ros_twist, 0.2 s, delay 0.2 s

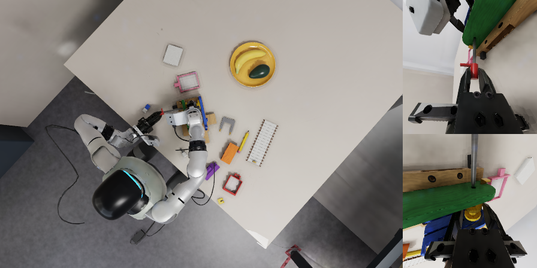R 355 80 58, 24 35 -90, 48 77 43, 39. L 236 155 52, 98 -7 -18, -19 -30 -93, 16. Camera 266 -65 1327, 3 3 -100, 71 -70 0

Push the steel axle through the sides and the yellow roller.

right_twist: {linear: {x: 0.000, y: 0.000, z: 0.000}, angular: {x: 0.00, y: 0.00, z: 0.00}}
right_gripper: {position: 0.035}
left_twist: {linear: {x: 0.020, y: -0.012, z: 0.000}, angular: {x: -0.01, y: -0.01, z: -0.01}}
left_gripper: {position: 0.011}
